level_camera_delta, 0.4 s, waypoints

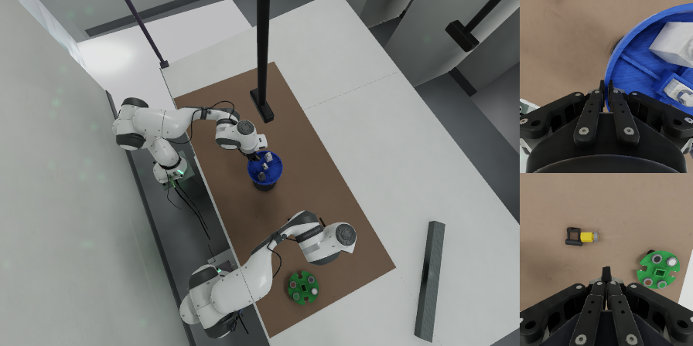R 271 1115 49, 0 100 1, 43 1 -90, 0. L -49 1218 473, 3 100 -2, 84 -3 -54, 7. Camera 1453, 0 95 31, 100 0 0

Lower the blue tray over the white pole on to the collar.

R500500500500500500499 L501522499500500502493
